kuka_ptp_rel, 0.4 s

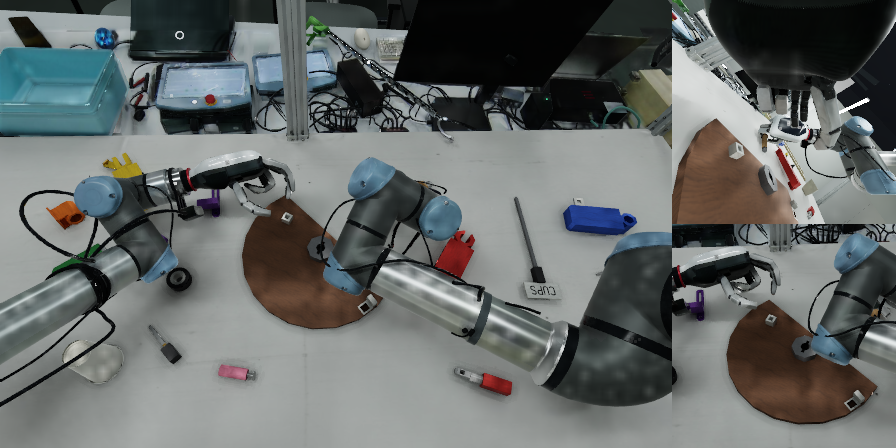R joints 41 -33 61 -227 -81 -145, 715 -253 24, -4 -40 -92, 82 51 -26, 34, tips -29 110 191, -30 159 192, -52 159 185, -19 106 114, -62 116 85. L joints -48 -139 -43 -50 108 41, 652 40 162, -72 -65 24, -69 71 -15, 63, tips -66 -91 182, -64 -172 185, -84 -159 173, -37 -102 119, -79 -117 77. Camera 186 -29 844, 50 -7 -86, -6 -100 5

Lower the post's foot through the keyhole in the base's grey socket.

R: PTP_REL {A1 0.14, A2 0.16, A3 -0.26, A4 -0.02, A5 -0.41, A6 0.06}
R: GRIP(0.0)
R: SET_thumb({thumb_x -0.1, thumb_y 4.7, thumb_z -3.0})
R: SET_index({index_x 0.0, index_y -5.3, index_z -2.7})
L: GRIP(59.8)
